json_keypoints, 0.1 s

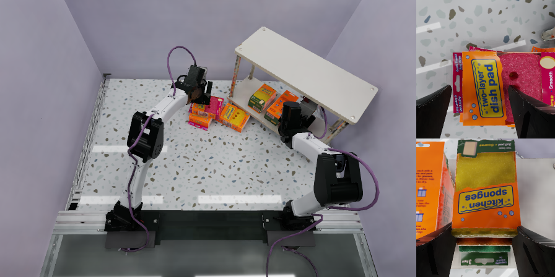R 402 -372 126, 67 -59 -44, -66 -75 -1, 64. L 537 53 98, 63 -22 -75, -24 -97 9, 77. Camera -139 44 962, 47 -3 -88, -1 -100 3
{"right": {"points": [321.2, -300.4, 178.4, 430.1, -340.2, 125.9, 374.1, -403.2, 125.3]}, "left": {"points": [461.9, 80.2, 188.1, 525.1, 6.5, 102.6, 548.9, 100.1, 94.4]}}

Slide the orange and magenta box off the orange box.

{"right": {"points": [314.4, -300.0, 168.4, 421.0, -341.5, 114.0, 367.0, -401.9, 114.7]}, "left": {"points": [460.6, 77.8, 173.9, 523.6, 2.9, 89.1, 548.5, 96.5, 80.7]}}
